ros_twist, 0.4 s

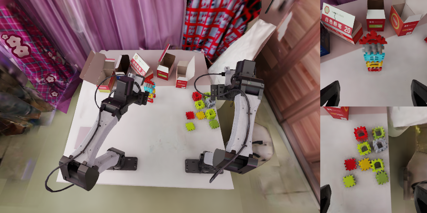R 278 -272 294, 44 1 -90, 2 -100 0, 98. L 314 119 244, 73 -27 -63, -34 -94 1, 85. Camera -140 3 944, 47 1 -88, 4 -100 0

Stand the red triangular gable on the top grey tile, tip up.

right_twist: {linear: {x: 0.000, y: 0.000, z: 0.000}, angular: {x: 0.00, y: 0.00, z: 0.00}}
right_gripper: {position: 0.098}
left_twist: {linear: {x: 0.000, y: 0.000, z: 0.001}, angular: {x: 0.00, y: 0.00, z: 0.00}}
left_gripper: {position: 0.085}
